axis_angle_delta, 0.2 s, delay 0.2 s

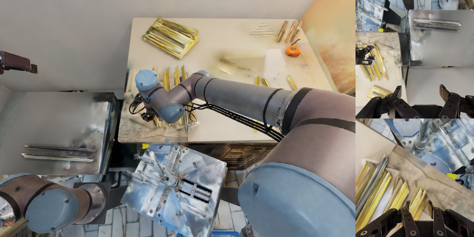R 384 100 55, 0 -1 -100, -53 85 0, 45. L 369 447 423, 46 0 -89, -1 100 0, 88. Camera 72 9 764, 40 -2 -92, -1 -100 1

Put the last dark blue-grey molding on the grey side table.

right position: -3.6 -14.8 -1.3; rotation: 0.01 0.00 -1.00 24.8
